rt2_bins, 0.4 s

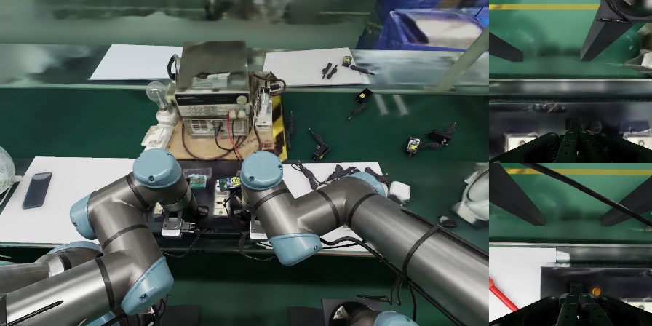R 271 -30 104, 0 0 -100, 0 100 0, 0. L 275 162 101, 0 0 -100, 1 100 0, 0. Camera 73 -3 755, 53 1 -85, 2 -100 0

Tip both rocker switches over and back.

0 128 128 125 128 128 128 255 128 129 125 128 128 128 255
